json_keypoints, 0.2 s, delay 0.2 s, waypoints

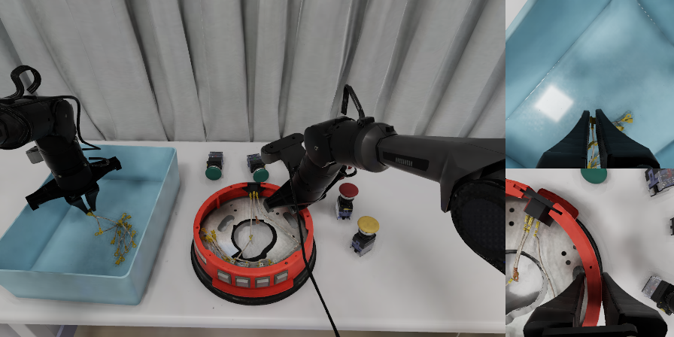R 452 -101 62, 32 12 -94, 47 -88 5, 18. L 456 305 56, 7 5 -100, 66 -75 1, 6. Camera -2 -16 552, 75 0 -66, -1 -100 -1
{"right": {"points": [413.3, -114.7, 174.7, 442.8, -84.2, 60.9, 460.4, -117.4, 62.7]}, "left": {"points": [446.9, 299.0, 175.8, 464.1, 295.7, 56.4, 446.9, 315.3, 56.2]}}

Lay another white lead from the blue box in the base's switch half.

{"right": {"points": [414.2, -116.5, 171.0, 441.6, -88.8, 56.4, 456.4, -117.9, 57.5]}, "left": {"points": [381.9, 214.8, 243.5, 403.9, 211.9, 125.1, 391.0, 227.1, 124.1]}}
